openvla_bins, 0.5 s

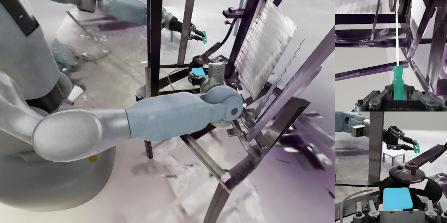R 128 -163 707, -5 -48 88, 100 -7 2, 61. L 182 -373 872, 82 51 -24, -12 57 82, 18. Camera 1026, 0 -67 -74

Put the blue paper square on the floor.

130 126 127 129 129 128 89 128 128 128 128 128 128 0
